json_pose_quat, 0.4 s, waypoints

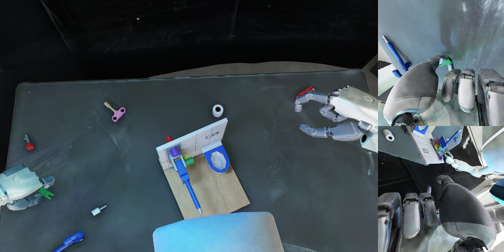R 424 -214 341, 4 77 -63, -97 -13 -21, 29, tips -43 -77 198, -39 -111 197, -20 -77 98, -1 -80 91, 17 -86 81. L 350 471 37, -2 1 -100, 88 -47 -2, 15, tips -42 86 192, -42 110 193, -20 75 101, 1 78 94, 18 84 83. Camera 176 51 1037, 33 -2 -94, -6 -100 0
{"right": {"position": [0.424, -0.214, 0.341], "rotation": [0.349, -0.708, 0.560, 0.251], "gripper": 0.029, "thumb": [-0.043, -0.077, 0.198], "index": [-0.039, -0.111, 0.197], "middle": [-0.020, -0.077, 0.098], "ring": [-0.001, -0.080, 0.091], "little": [0.017, -0.086, 0.081]}, "left": {"position": [0.350, 0.471, 0.037], "rotation": [0.010, -0.858, -0.513, 0.003], "gripper": 0.015, "thumb": [-0.042, 0.086, 0.192], "index": [-0.042, 0.110, 0.193], "middle": [-0.020, 0.075, 0.101], "ring": [0.001, 0.078, 0.094], "little": [0.018, 0.084, 0.083]}}

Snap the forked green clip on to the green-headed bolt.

{"right": {"gripper": 0.031, "thumb": [-0.042, -0.077, 0.198], "index": [-0.038, -0.111, 0.197]}, "left": {"position": [0.351, 0.471, 0.045], "rotation": [0.009, -0.858, -0.513, 0.002], "gripper": 0.000, "ring": [0.000, 0.078, 0.094]}}
